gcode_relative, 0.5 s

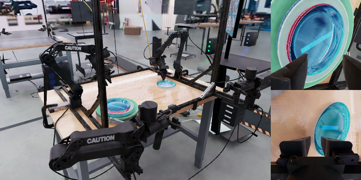R 29 -319 26, -55 27 -79, -69 38 62, 22. L -99 275 165, -59 -22 -77, -71 -30 63, 34. Camera -1100 775 611, 75 -53 -41, -57 -82 0

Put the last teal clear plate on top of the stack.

T1 G91 G1 X0.1 Y-0.1 Z-8.7 A0.0 B0.0 C0.0 S22.5
T2 G91 G1 X0.0 Y0.0 Z0.0 A0.0 B0.0 C0.0 S34.8
